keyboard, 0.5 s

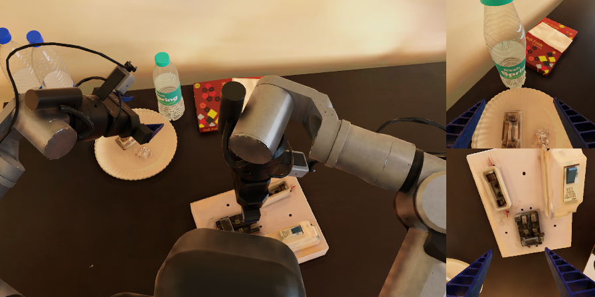R 35 858 373, -2 100 0, 17 1 -99, 79. L -174 884 596, 55 62 56, 71 0 -70, 102. Camera 994, 0 87 49, 100 0 0

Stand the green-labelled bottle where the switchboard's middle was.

R> a1 f3 s9 q4 l1 L> d2 r3 w10 i4 q2 l4
